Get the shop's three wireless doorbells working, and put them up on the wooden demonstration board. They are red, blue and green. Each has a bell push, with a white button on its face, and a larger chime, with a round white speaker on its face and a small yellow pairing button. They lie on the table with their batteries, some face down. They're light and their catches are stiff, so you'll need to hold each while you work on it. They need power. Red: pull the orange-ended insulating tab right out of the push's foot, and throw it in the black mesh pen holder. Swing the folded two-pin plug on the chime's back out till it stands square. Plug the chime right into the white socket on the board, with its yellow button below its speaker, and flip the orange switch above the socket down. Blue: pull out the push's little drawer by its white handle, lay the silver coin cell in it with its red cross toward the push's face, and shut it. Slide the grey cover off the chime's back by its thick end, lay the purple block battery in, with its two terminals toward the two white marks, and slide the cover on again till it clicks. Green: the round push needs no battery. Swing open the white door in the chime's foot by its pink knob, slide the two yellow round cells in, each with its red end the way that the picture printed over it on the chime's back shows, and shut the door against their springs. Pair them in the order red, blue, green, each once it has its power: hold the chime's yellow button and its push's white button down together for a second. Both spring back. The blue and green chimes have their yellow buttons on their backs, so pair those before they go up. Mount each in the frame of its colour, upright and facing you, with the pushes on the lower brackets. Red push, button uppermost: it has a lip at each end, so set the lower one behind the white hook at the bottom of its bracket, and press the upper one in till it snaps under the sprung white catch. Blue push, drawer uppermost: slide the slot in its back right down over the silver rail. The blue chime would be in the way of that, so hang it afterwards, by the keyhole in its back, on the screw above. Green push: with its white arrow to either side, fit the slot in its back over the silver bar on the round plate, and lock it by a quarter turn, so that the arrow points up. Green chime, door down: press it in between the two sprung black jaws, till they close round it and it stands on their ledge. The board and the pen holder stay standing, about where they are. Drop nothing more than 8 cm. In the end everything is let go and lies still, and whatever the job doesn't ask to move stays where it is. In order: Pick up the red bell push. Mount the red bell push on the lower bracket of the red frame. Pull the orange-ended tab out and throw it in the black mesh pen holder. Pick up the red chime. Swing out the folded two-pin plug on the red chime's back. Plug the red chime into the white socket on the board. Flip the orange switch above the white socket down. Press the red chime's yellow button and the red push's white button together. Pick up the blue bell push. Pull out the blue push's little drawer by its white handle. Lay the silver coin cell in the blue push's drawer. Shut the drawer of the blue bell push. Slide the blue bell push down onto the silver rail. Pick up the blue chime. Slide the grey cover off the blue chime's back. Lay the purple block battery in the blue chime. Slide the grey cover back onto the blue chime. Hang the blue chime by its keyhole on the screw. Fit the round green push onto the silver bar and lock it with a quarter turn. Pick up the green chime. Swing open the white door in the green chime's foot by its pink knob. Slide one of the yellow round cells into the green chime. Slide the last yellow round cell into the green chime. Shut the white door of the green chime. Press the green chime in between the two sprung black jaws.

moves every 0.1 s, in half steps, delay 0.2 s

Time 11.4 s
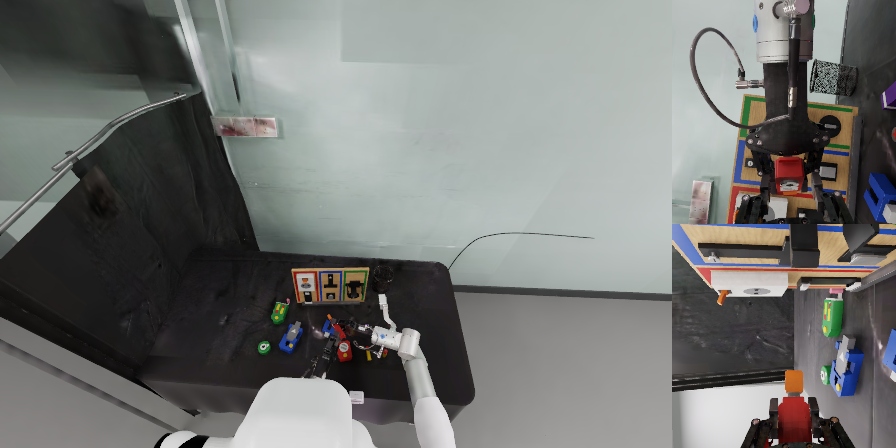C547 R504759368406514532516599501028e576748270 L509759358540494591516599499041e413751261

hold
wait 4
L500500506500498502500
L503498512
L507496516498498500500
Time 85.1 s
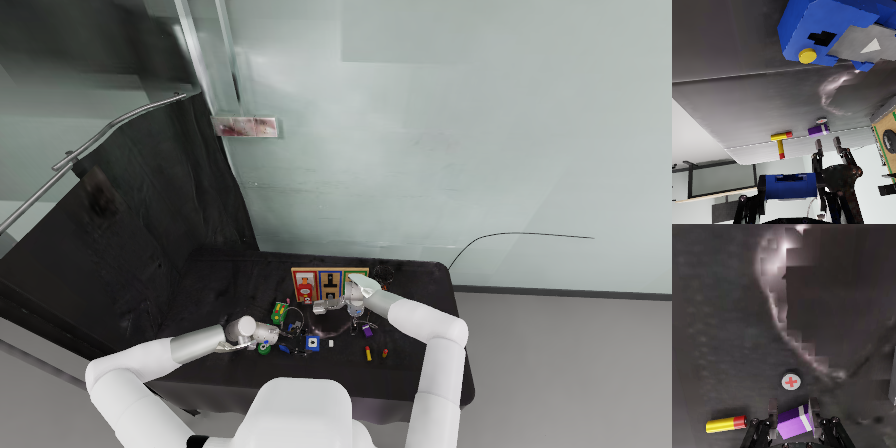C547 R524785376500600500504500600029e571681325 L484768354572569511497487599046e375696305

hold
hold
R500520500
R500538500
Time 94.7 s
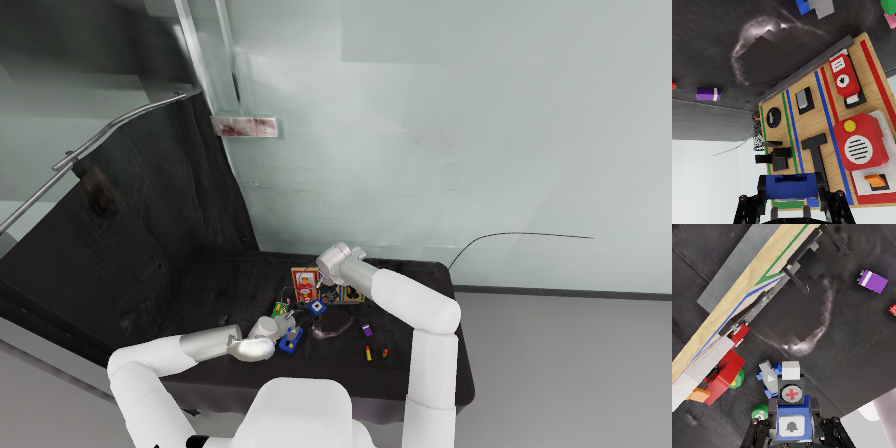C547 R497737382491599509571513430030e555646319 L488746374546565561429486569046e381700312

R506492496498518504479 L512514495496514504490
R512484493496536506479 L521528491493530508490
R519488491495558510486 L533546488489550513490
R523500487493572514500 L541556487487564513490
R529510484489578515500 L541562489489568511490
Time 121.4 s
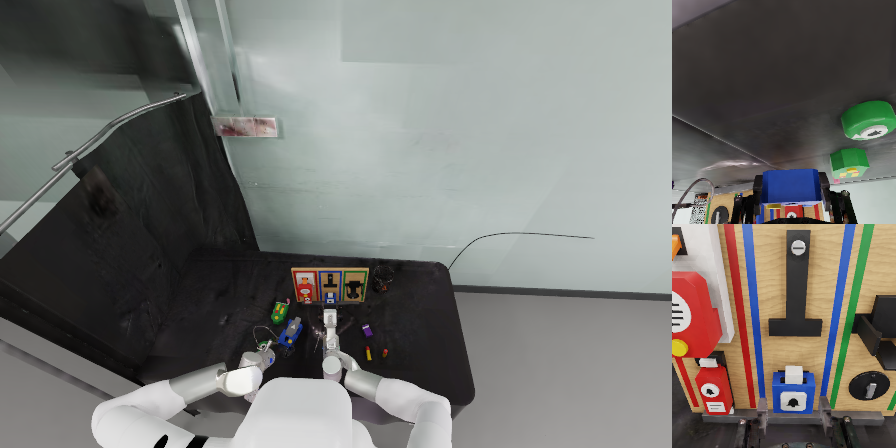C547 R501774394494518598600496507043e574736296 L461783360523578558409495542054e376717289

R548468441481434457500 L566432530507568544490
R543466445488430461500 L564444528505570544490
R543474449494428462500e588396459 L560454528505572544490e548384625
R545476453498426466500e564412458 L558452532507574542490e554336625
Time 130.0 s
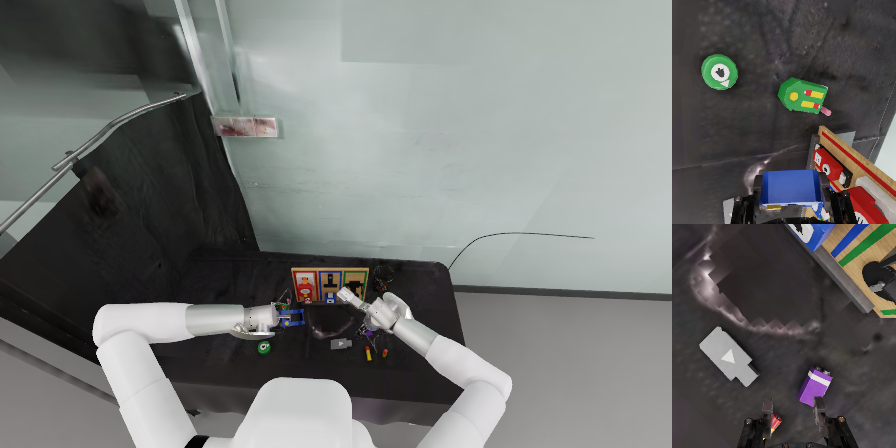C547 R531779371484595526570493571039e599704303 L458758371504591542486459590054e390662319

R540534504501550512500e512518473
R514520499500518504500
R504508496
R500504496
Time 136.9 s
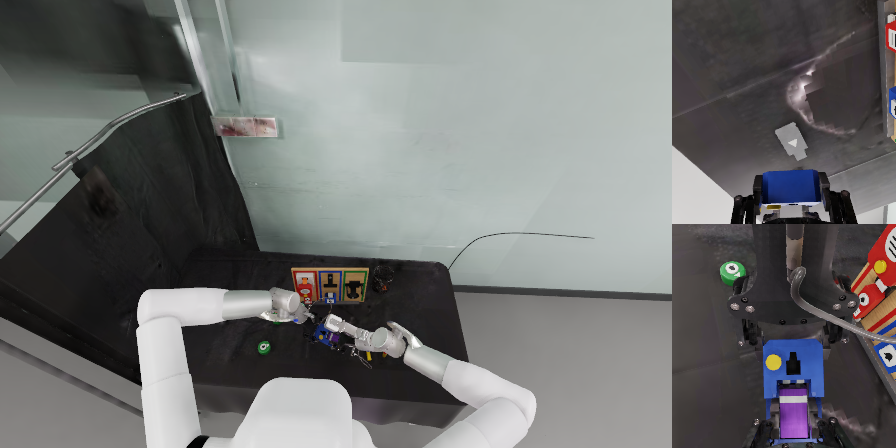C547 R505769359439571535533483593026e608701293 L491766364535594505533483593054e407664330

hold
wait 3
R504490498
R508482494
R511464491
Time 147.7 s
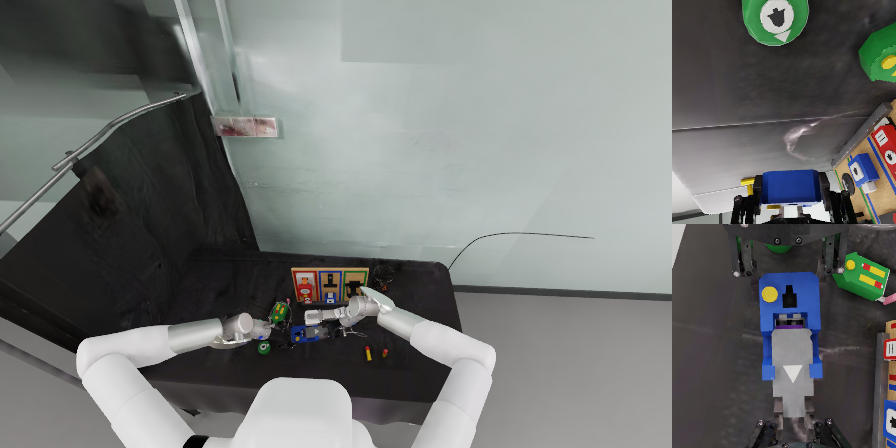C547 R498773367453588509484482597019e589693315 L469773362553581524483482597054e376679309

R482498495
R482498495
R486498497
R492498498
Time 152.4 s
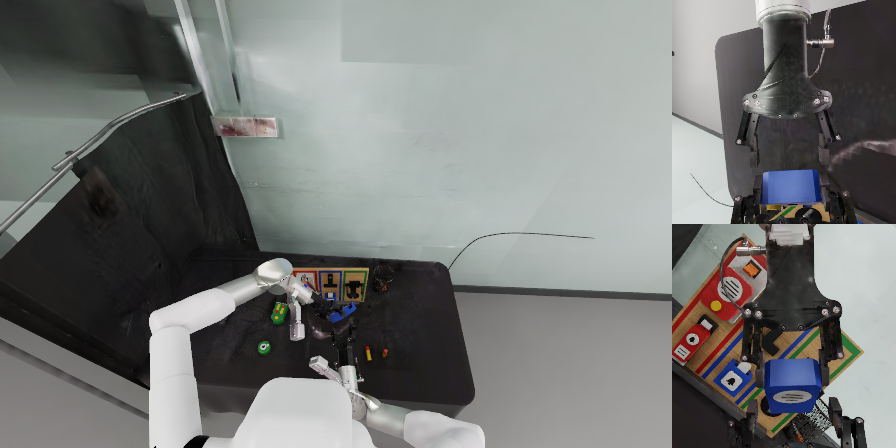C547 R512758369491489599571430499067e589737280 L508753371569570485429570502054e405685331

R499494522e495510486
R499496520e493512482
R503500516
R501498514
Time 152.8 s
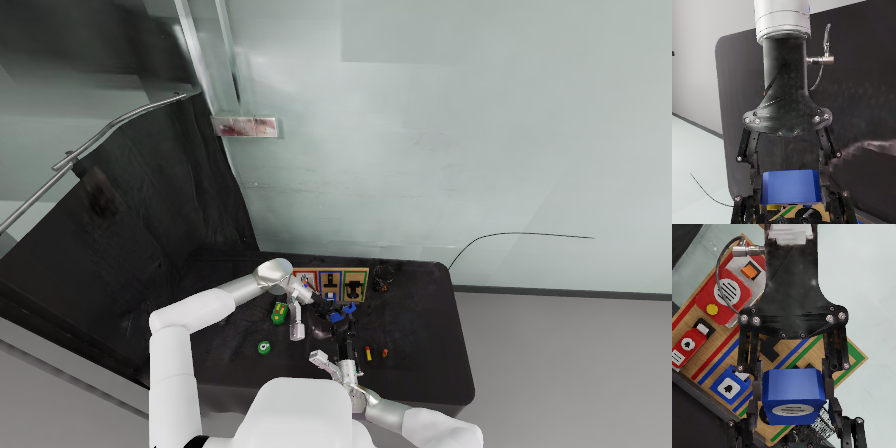C547 R512757373490488599571430499067e588738280 L508753371569570485429570502054e405685331

R499496512
R501496514
R499496514e495508490
R501496510500498500473e495508488
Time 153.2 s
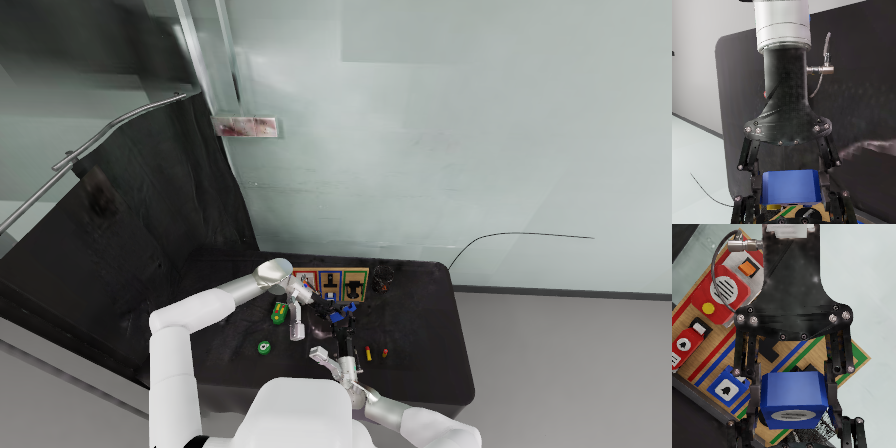C547 R512758376491489599571430499067e587739279 L508753371569570485429570502054e405685331

R502500502500500500473
R502500500500500500481
R502498500500500500487
R502498500500500500487
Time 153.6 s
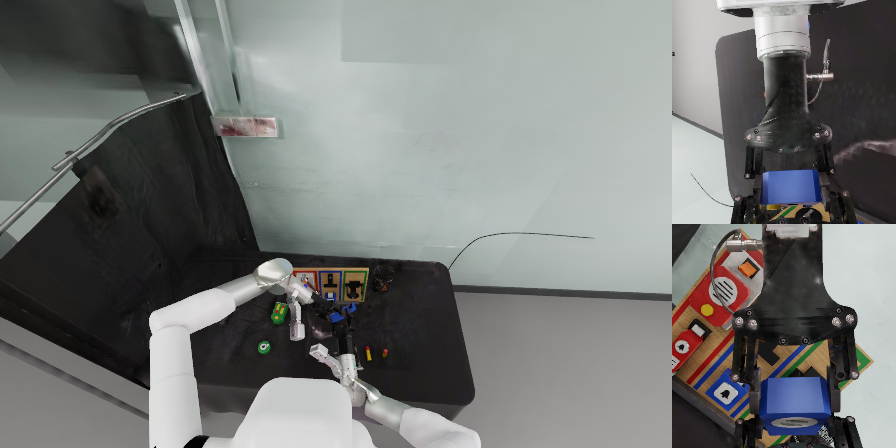C547 R512757377490489599571430499054e587739278 L508753371569570485429570502054e406685331

R502498500500500500487
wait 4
L498500500500500502514
L498500500500500502513
L500500500500500500510
hold
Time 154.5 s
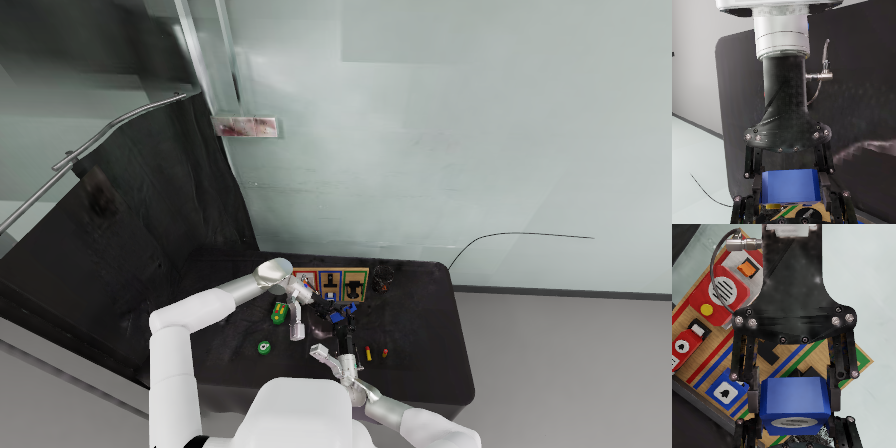C547 R512757377490489599571430500054e587739278 L508753371569571485429570502059e406685332

hold
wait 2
L492492500
L484484503
L472472508
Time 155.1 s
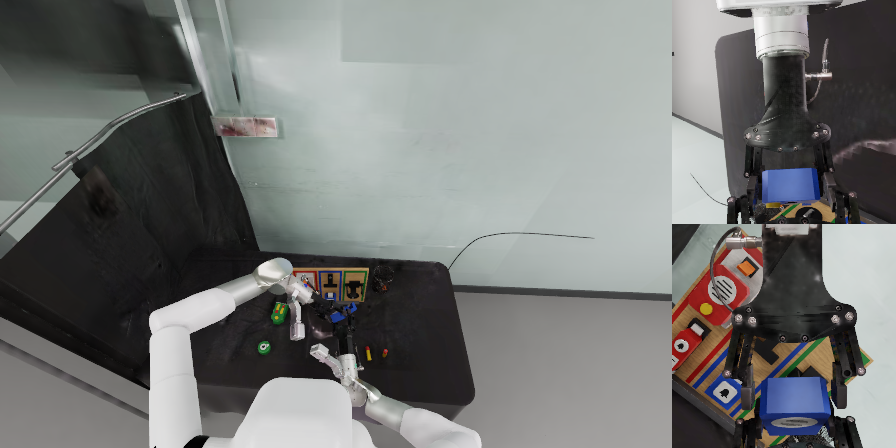C547 R512757377490489599571430500054e587739278 L508753371569571485429570502065e405684331

L464466508
R492508504495496516490 L456468509494484502500
R487518509488490531490e495508486 L452472505488470503500
R481532513475486550490e495510480 L434486500478448503500
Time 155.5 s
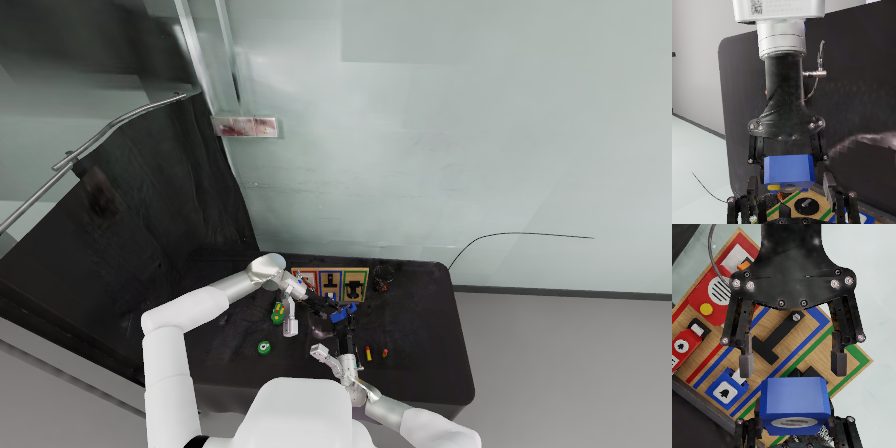C547 R512757377490489599573431500054e587740278 L503748372569570485429570499065e401682329

R479540515466486564490 L420498499472430504500
R473538518464488570490 L413510493468424500500
R473538520462488570490 L419512491468426494500
R473540522460492569490 L421516491469426488500
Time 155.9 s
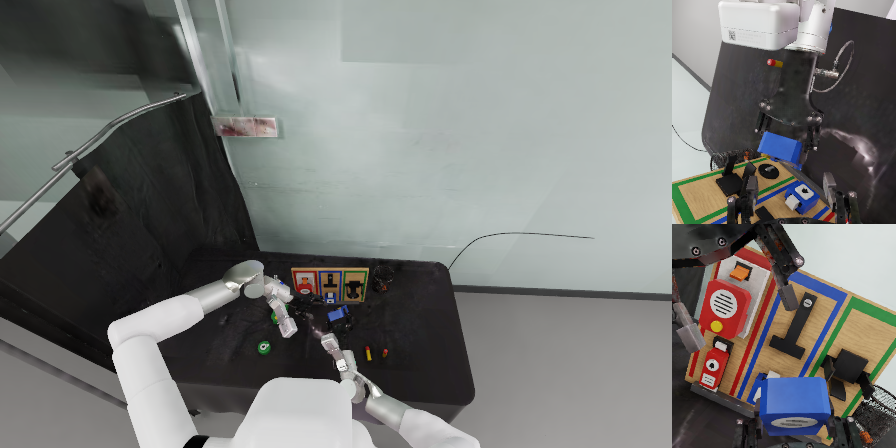C547 R507763380481503598592466518054e585741275 L490746374571571503436565459065e387679320

R475538524460496567490 L423518491469424486500e433530414
R471536524458500567490 L423522487469426480500e440534412
R476536526454502567490 L427520488470428474500
R474534530456504563490 L423524491470428472500
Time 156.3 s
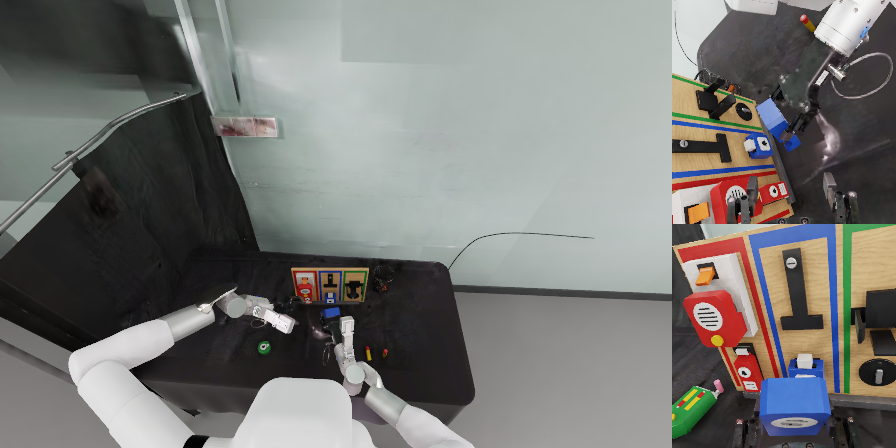C547 R500771384471520594594522525054e582744274 L474749374569568526476555420065e373682304

R476534536457508557490 L425524491470428470500
R482524531468506540490 L423526491472430464500
R490508531482504525490 L425528491473432460500
R497500520493502510490 L425530491475436459500
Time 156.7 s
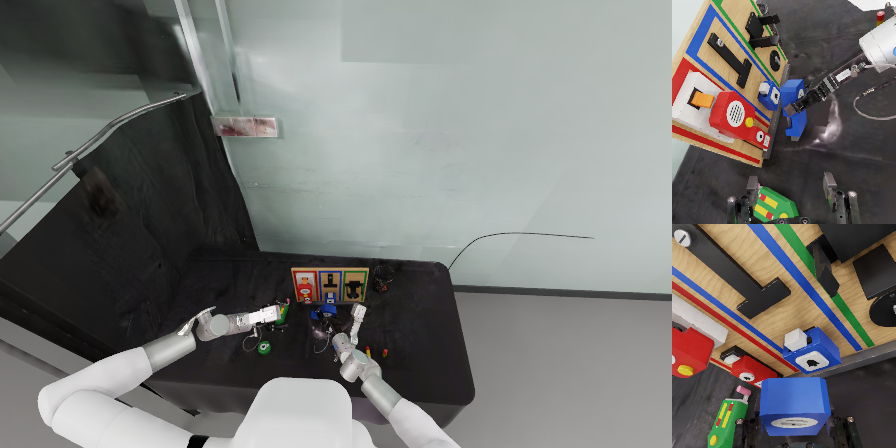C547 R495779390462534586576564508054e575747275 L459753373564560548532535412065e365686288

R497496508 L431530488479440459500
L449524489486458469500
L467520488489476481500
L486508495495488490500
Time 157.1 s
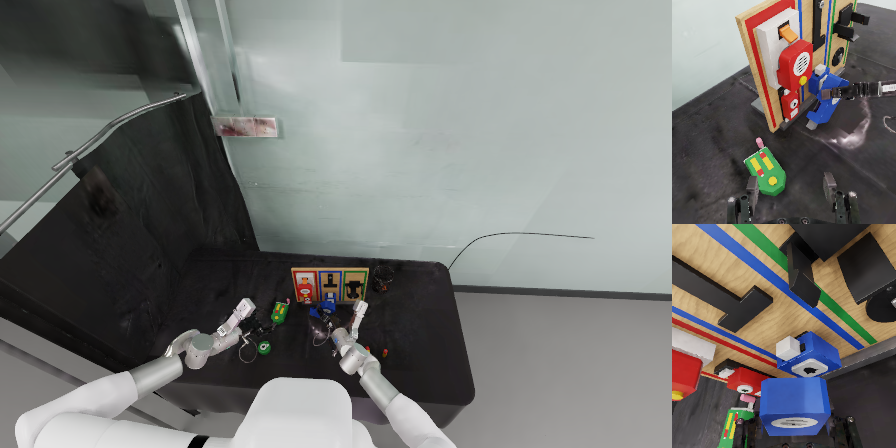C547 R495779393461536585571570503054e572747277 L445757373555551566574507433065e362686277

L494502498
hold
hold
hold
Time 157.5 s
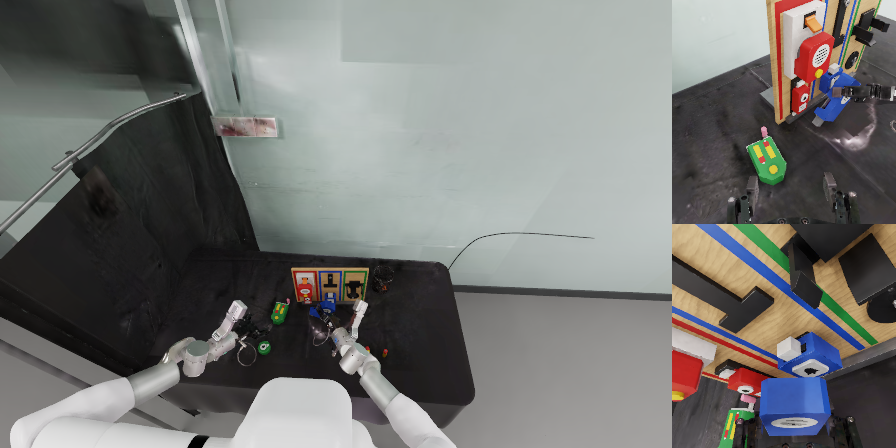C547 R495779393461536585571570503054e572747277 L442759372553550569579500439065e362686275

hold
R498502508
R499502514
R499500516
R499498514
R501498514
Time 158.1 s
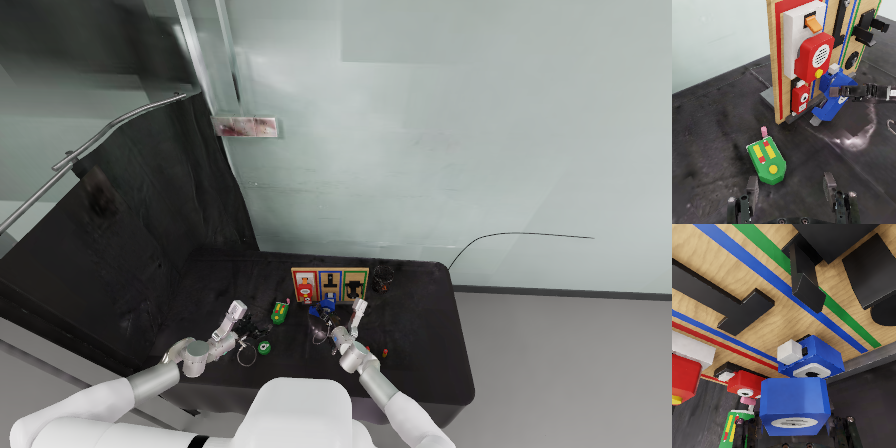C547 R494780395461536585571570503054e572747278 L442759371553550569579500439065e362686275

R501498514
R503498512
R503496512
R503496510
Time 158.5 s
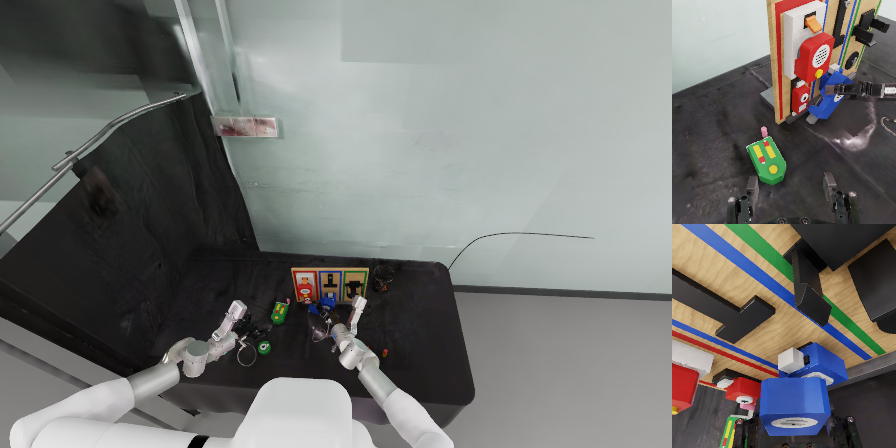C547 R494780397461536584571570503054e571747280 L442759372553550569579500439065e362686275

R502496506
R502496504
R504496504
R504496504
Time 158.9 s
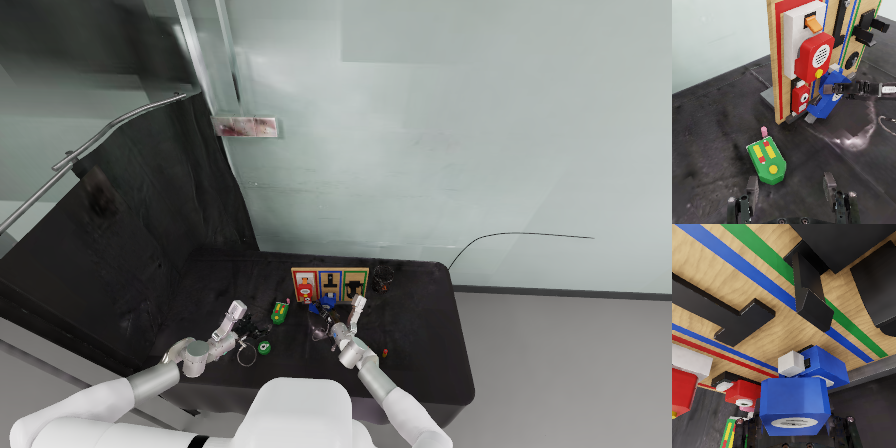C547 R494780398460537584571570503054e571747280 L442759372553550569579500439065e362686275

R504496504
R504496504
R504496504
R502496504
R502496504
R502496504
R502496504
R502496504
R502496504
R504496504
R502496504
R502496504
R502496504
R502496504
R502496504
R504496504
R502496504
R502496504
R505496480
R505498458
R505488452501500490490
R504478460501502480490
R505438478504502460490
R507416488505502444490
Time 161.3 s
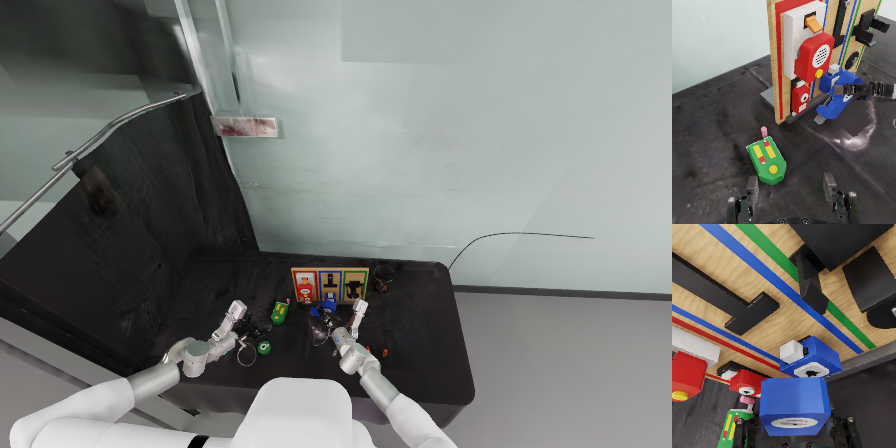C547 R496777392464537586575566503054e573747278 L442759372553550569579500439065e362686275

R506390506506500441490
R505394512502500442490
R505398524499498444490
R504402530497498448490
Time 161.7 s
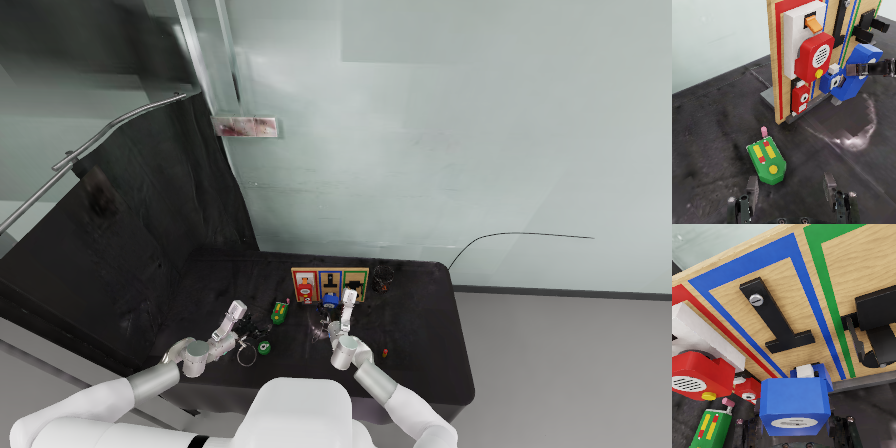C547 R499762391483547586595532501054e573743286 L442759372553550569579500439065e362686275

R502432532500498466490e453484549
R498462528501498482490e461496524
R501496512498500492490
hold
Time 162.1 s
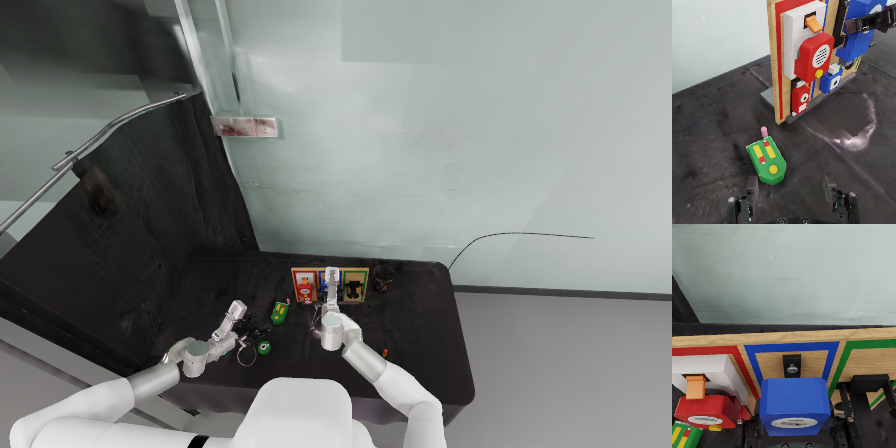C547 R501746397497551586600502502054e566739299 L442759372553550569579500439065e362686275

R502504498
R502504498
R500504498
R500504498
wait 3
R500500508
R499498514
R499494514
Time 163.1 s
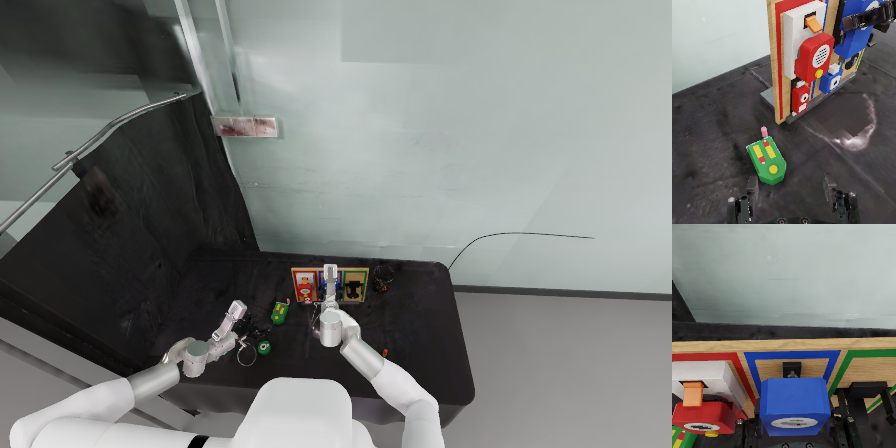C547 R501745398498552585600500502054e564739300 L442759372553550569579500439065e362686275

R499492512e482508497
R501494514e480510495
R498502508
R500506506
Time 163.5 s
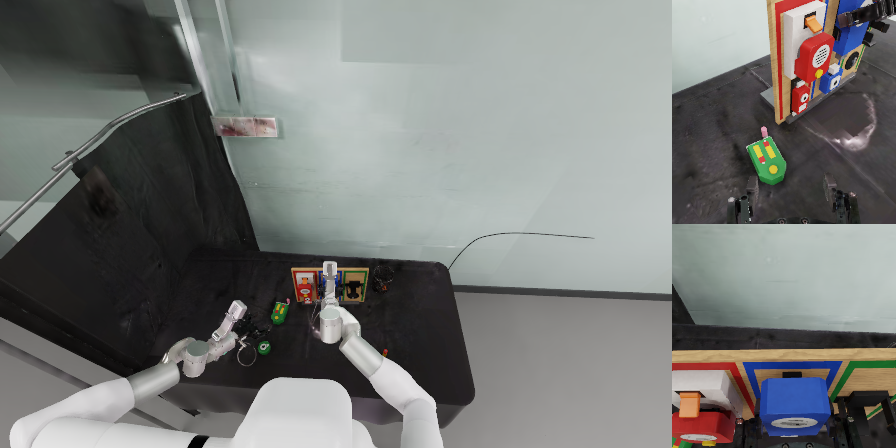C547 R501745400498552586600499502054e562739300 L442759372553550569579500439065e362686275

R502504504
R500504502
R500502506e486508493
R500500508e484508493
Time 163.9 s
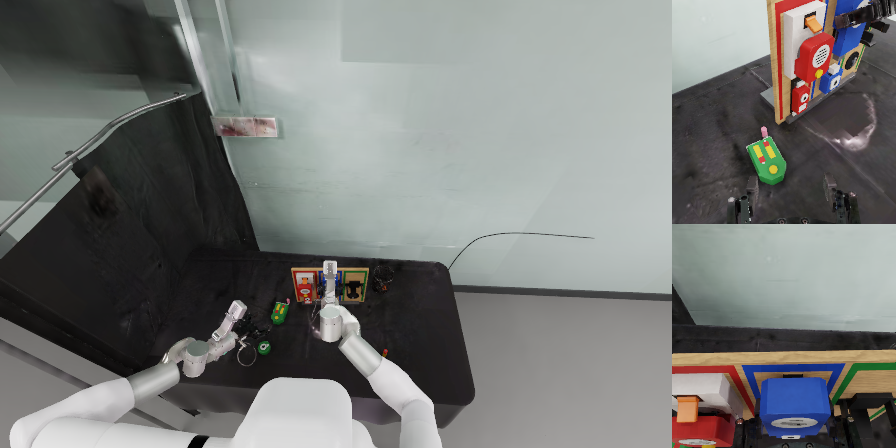C547 R501746401498552585600500502054e561739300 L442759372553550569579500439065e362686275

R498500504
hold
hold
hold
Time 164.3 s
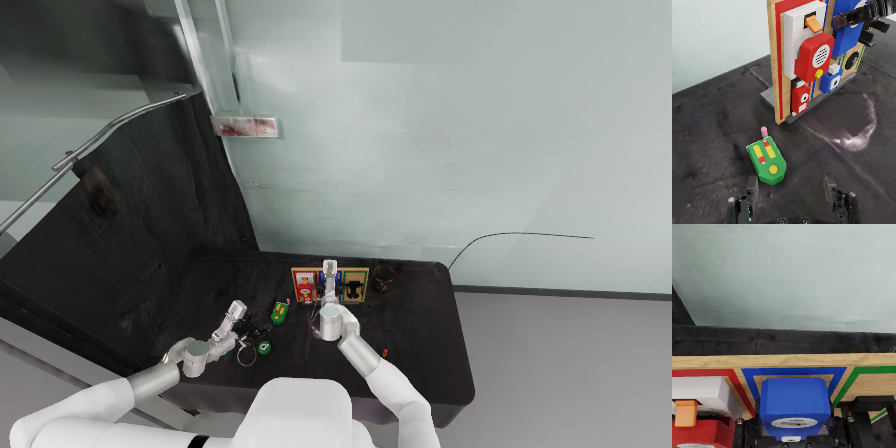C547 R500746402498552585600500502054e559740299 L442759372553550569579500439065e362686275

R502504502
R502508502
R502512500
R502516500
R502518500
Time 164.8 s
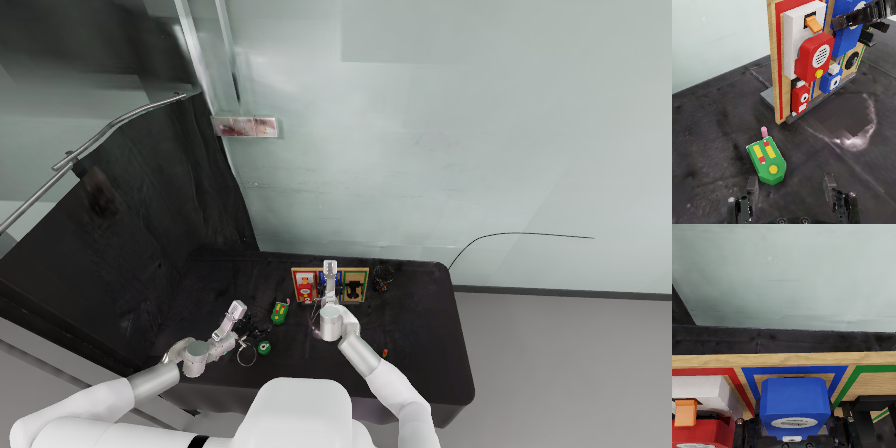C547 R500747402498552585600500502054e559741298 L442759372553550569579500439065e362686275

R500512500e491508491
R500506500e490506493
R502506500
R502506500
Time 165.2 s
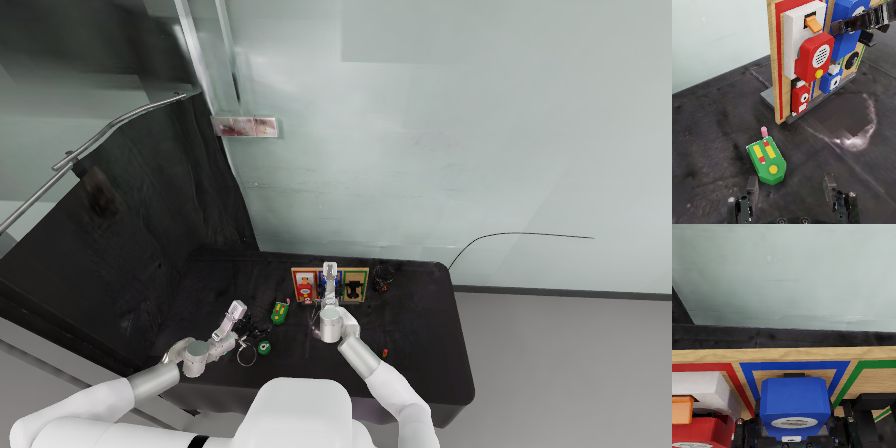C547 R500748402498551586600500502054e559741297 L442759372553550569579500439065e362686275

R502506500
R502506500
R502506500
R502506500
R502506500
R502506500
R502506500
R502506500
R502506500
R502506500498500500514
R502506500498500500511
R500506500498500500508
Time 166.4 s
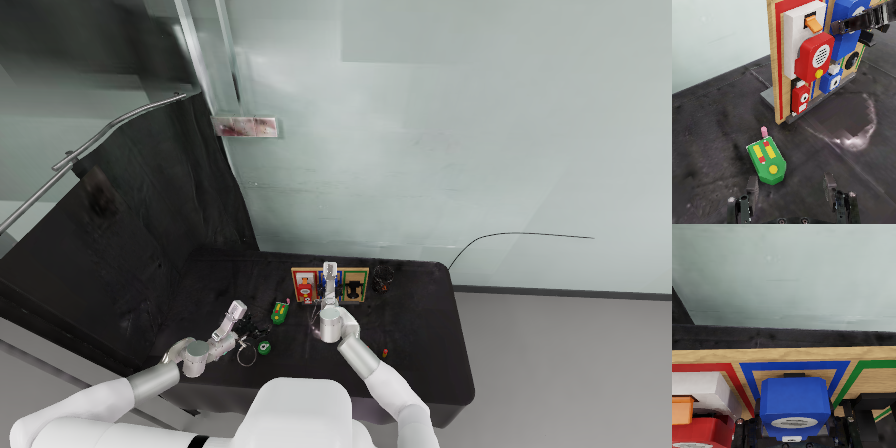C547 R500748402498551586600500502054e558742297 L442759372553550569579500439065e362686275

R500502498
hold
hold
R499494490 L491514485496500502495
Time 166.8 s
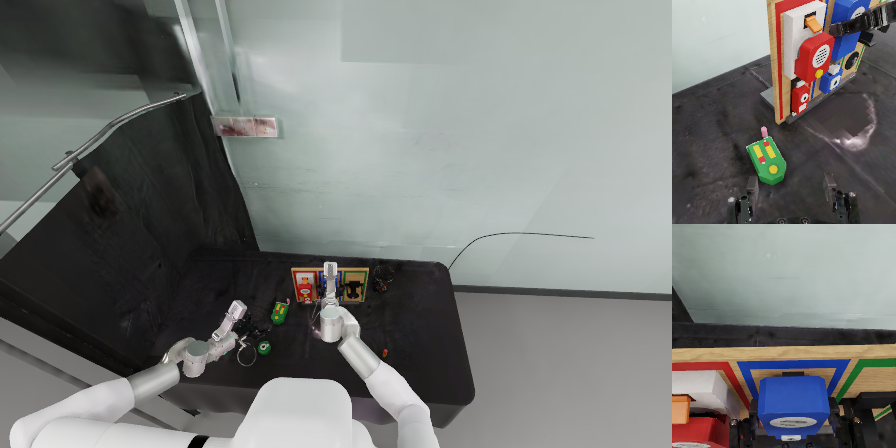C547 R501749402498552585600500502063e558742297 L442759372553550569579500439065e362686274

R501488482 L482526467494498504495
R499484476 L479548457488496507500
R500484474 L481560459487494509500
R500484472e485516477 L483566459487496509500
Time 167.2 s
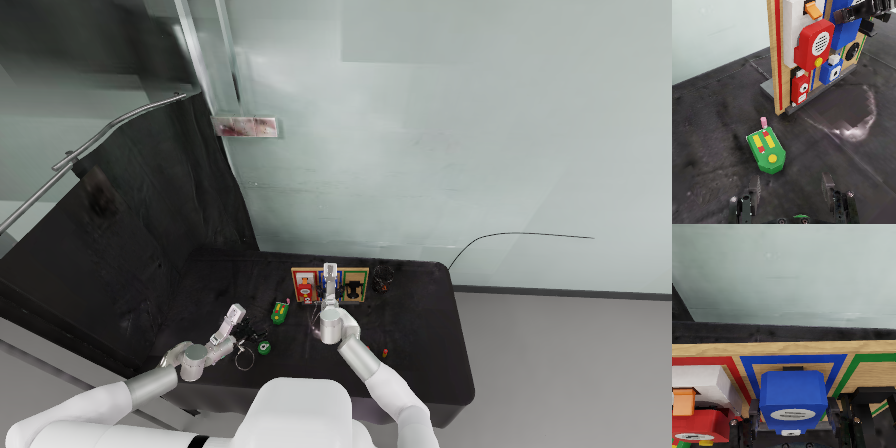C547 R501747400498552585600500502063e558742296 L440763368551552568580500440061e361686273

R499488480e483516479 L492548468490498505500
R497496490 L492544474490496507500
L495542478490496507500
L497542476490498505500
